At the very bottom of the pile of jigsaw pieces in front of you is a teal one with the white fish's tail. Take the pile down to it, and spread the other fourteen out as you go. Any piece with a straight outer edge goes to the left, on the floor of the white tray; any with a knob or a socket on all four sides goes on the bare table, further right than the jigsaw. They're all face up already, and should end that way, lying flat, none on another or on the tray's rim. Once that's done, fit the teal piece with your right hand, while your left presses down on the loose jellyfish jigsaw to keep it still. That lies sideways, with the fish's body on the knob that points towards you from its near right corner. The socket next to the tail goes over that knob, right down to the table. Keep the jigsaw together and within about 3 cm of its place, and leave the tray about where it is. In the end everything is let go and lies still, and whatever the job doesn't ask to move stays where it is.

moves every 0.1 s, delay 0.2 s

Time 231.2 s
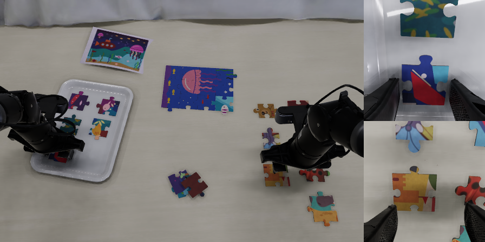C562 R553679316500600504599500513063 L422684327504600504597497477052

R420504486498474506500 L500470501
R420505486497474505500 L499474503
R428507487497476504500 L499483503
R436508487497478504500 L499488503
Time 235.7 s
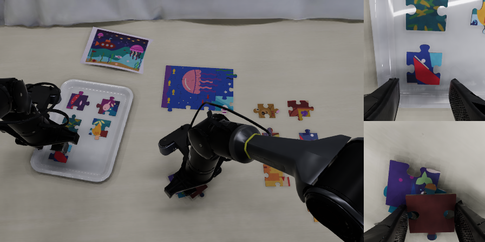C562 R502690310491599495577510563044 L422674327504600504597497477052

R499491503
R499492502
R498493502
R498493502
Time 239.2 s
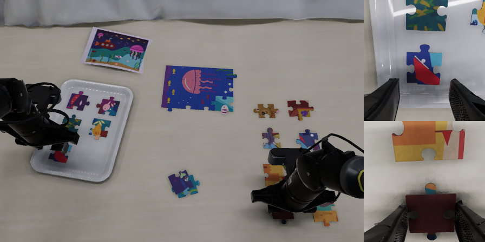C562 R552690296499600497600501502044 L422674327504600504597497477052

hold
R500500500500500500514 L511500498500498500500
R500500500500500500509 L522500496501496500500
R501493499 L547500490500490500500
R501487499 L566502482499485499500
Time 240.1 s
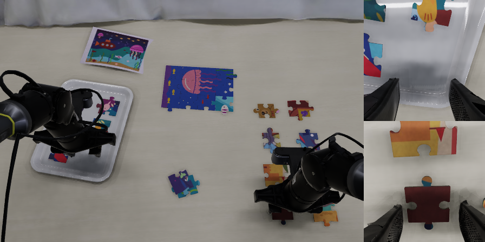C562 R553687295498600498600502501053 L445673322504600505600496493052

R518486496 L579505477496479500500
R510492498 L578506476496478501500
R504496499 L570509477497480501500
R502497499 L562510479497482502500
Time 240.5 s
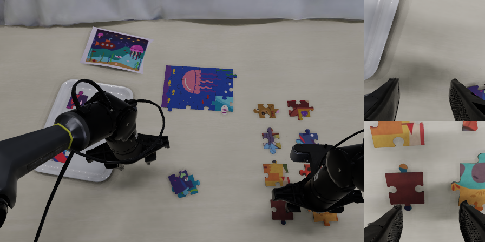C562 R560681294498600498600502501053 L473673316505600505599495516052

R502497499 L544517484497487501500
R502497499 L529522489497491501500
R501498500 L513523493498496501500
L506520496
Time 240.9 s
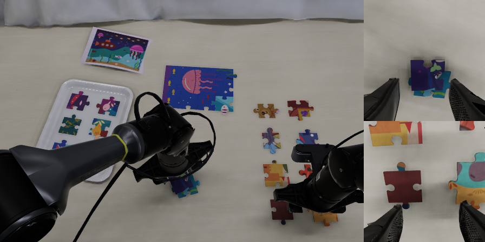C562 R560680294499600498600501502053 L493675311504600504594495534052

L503515497
L502512497
L500510496
L499509495
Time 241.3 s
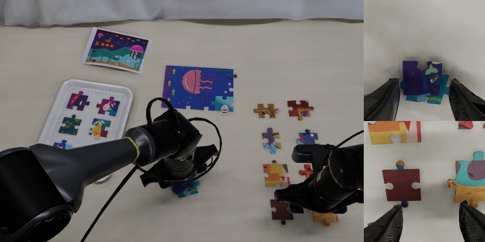C562 R561680294499600497600501502053 L495679311504600503593495536052

L499508495
L499508495
L499509495
L499507495
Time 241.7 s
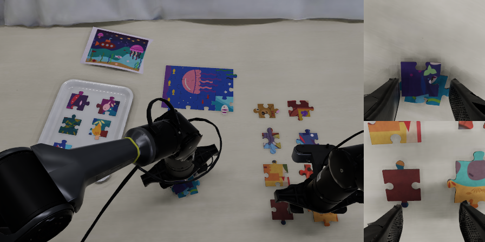C562 R561680294499600497600501502053 L495680311504600503593495536052

L499505496
L499502498
hold
hold
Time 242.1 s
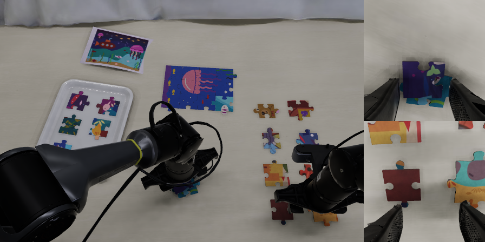C562 R561680294499600497600501502053 L495681310503600503593496536052

hold
L500502500
L500505500
L500507500499500501500
L500508500
L501506500
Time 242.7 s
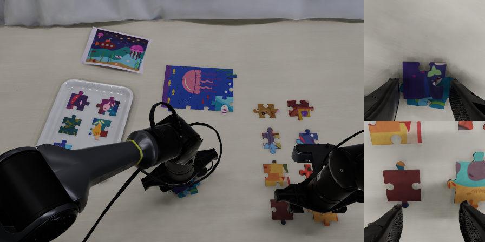C562 R560680294499600498600501502053 L495682310503600502593497536052

L502504501
L502501501
L502501501
L502501501
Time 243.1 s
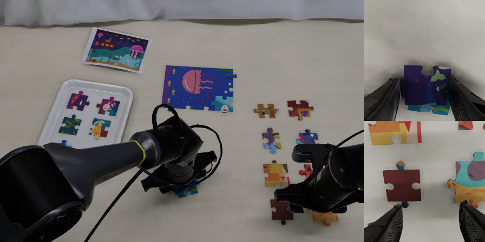C562 R560680294499600498600501502053 L494685309502600501593498536052

L502500501
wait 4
L501500501501500500484
L501500501501500500484
L500500500500500500491
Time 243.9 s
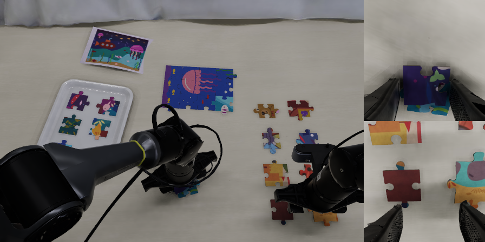C562 R560680294499600498600501502053 L494685310502600501593498536049

L501501500500500500494
L500500500500500500494
L500500500500500500494
L500500500500500500504
L501500500
L500492500
L500484500
L500485500
L499487500
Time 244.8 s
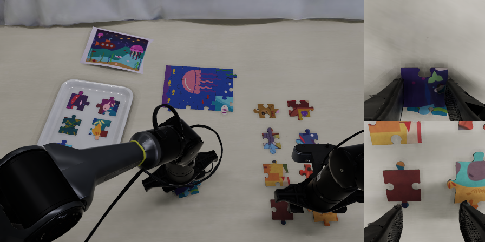C562 R560680294499600498600501502053 L495684310502600502593497536043

L499489501
L499490501
L499490501
L498490501
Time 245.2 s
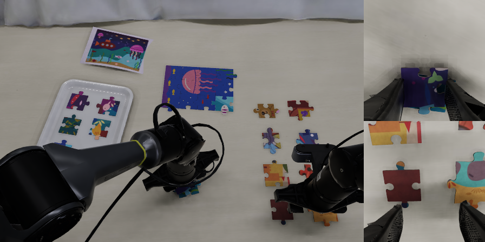C562 R560680294499600498600501502053 L495683310502600501593498536043

L499492501
L499495501
L499498501
hold
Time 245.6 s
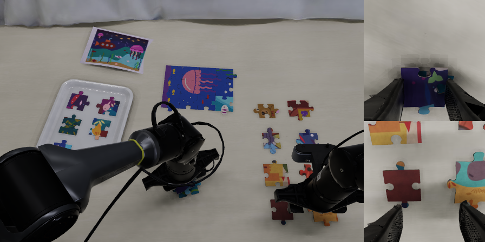C562 R560680294499600498600501502053 L495681309502600502593497536043

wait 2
L490495503500504500500
L480490506500507501500
L456491514501514501500
L437495519501520502500
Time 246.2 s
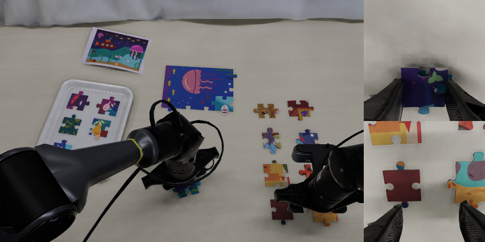C562 R560680294499600498600501502053 L494680310503600502594496535043

L426500522501524501500
L426502524502526500500
L426503524502527500500
L426504524502528500500
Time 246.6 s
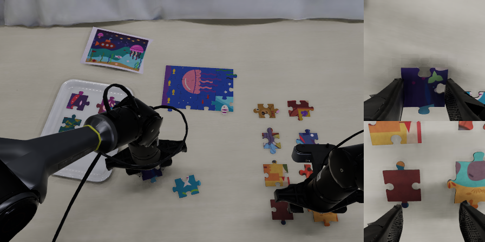C562 R560680294499600498600501502053 L474677316502600501599498516043

L433506521502526500500
L440508519502523500500
L458511513501517500500
L472513508501512500500
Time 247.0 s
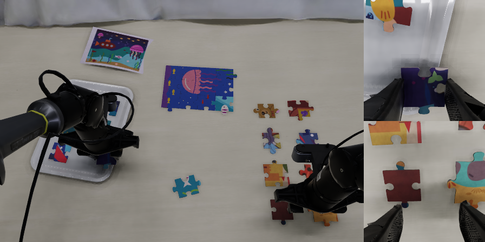C562 R560680294499600498600501502053 L450677324503600502599498487043

L487518503500507500500
L496522499499504500500
L499520498
L500516497
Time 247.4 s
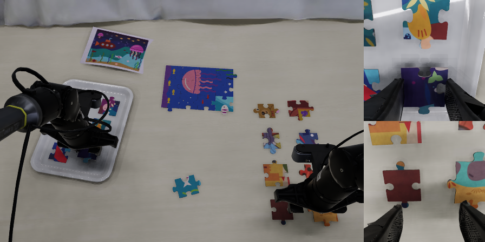C562 R560680294499600498600501502053 L441679327503600504597498475043

L500512497
L500510497
L500509496
L500509496
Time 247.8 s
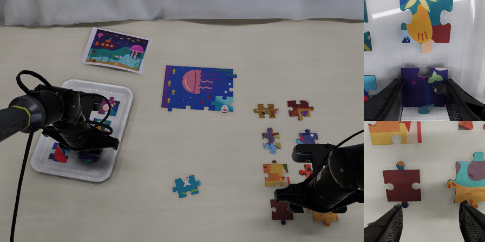C562 R560680294499600498600501502053 L441682327503600504597498474043

L500507497
L500504498
hold
hold
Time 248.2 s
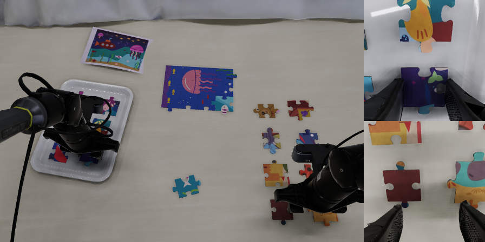C562 R560680294499600498600501502053 L441684327503600503597498474043

R489500503500499500500 L500500500500500500514
R477500506501497500500 L500500500500500500509
R452500511501494500511 L498494500
R432501514500492500511 L497487499
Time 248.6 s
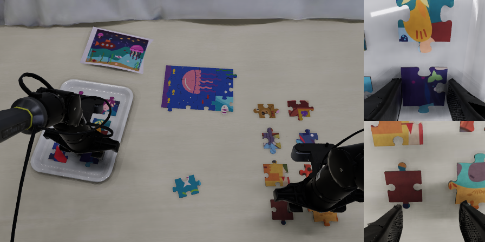C562 R559679295499600498600501503053 L441684327503600503597497474050

R420502517501491500517 L495478499
R416502517501491499512 L493469501
R417503516501492499506 L493470503
R418504516501491499500 L493473505
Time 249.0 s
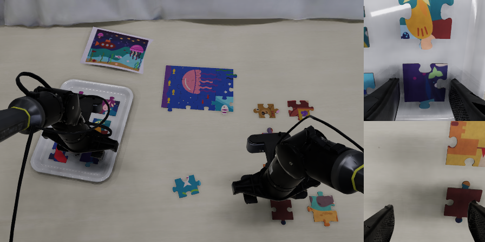C562 R537679301498600500599501514072 L440682326503600502597497474052

R426507514501492498500 L495481505
R434509512501492498500 L496486504
R453516508500495498500 L498489504
R468521505500496499500 L498489505
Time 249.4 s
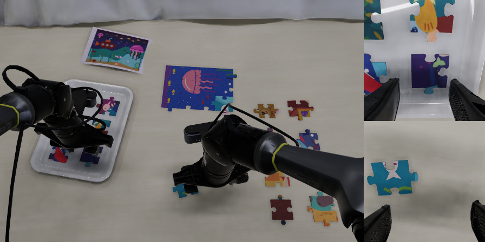C562 R509680308498600503597501524075 L439677326504600501597497475052

R485522501 L498490505
R494519499 L498490505
R497513499 L499492504
R497510499 L499495502
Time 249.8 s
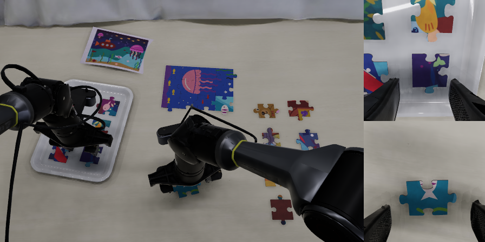C562 R500685310500600502596499528075 L439676326504600502597497475052

R498508498 L499497501
R499507498
R499506498
R499506498
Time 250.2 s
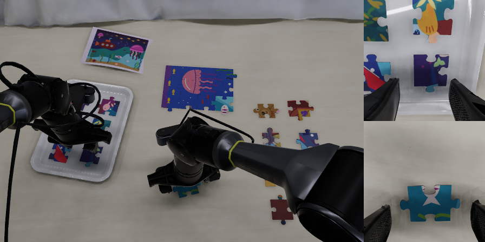C562 R499687310500600502596500528075 L439674327504600503597497474052

R500505498
R500503498
R501502498
hold
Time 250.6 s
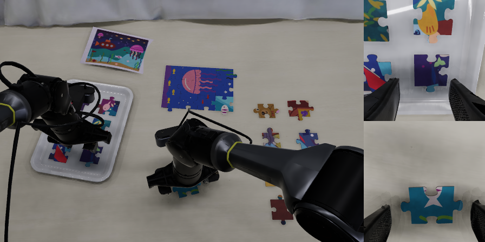C562 R499688310500600502596500528075 L439674327504600503597497474052

hold
hold
hold
R500502501
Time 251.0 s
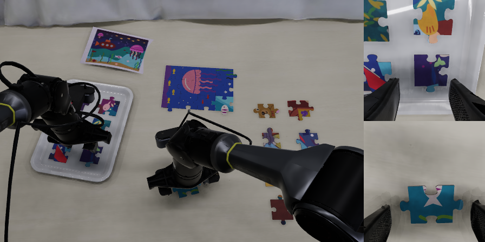C562 R499688309500600502596499528075 L439674327504600503597497474052

R500504501
R500506501501499499500
R501507501
R501507500
R500505500
R500503500
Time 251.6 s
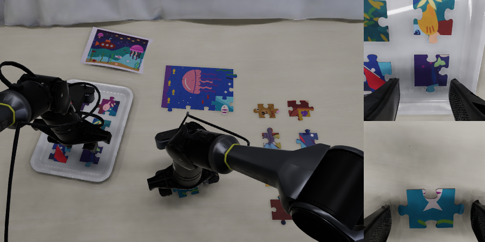C562 R499690310501600503596498529075 L439674327504600503597497474052

hold
hold
hold
R500500500500500500482
R500500500500500500482
